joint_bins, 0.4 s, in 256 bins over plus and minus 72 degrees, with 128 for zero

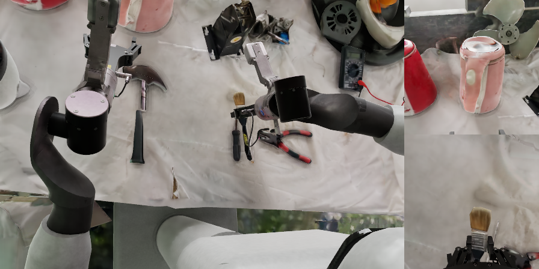R joints 60 39 -91 -106 135 26 -72, 351 -109 76, 15 1 -99, 17 -99 2, 24. L joints 6 18 1 -126 -27 61 9, 466 213 222, 81 -15 -56, -17 -99 1, 71. Camera 148 195 871, 18 -23 -96, -5 -97 22

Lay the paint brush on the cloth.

122 110 128 157 135 127 131 0 128 128 128 128 128 128 128 255
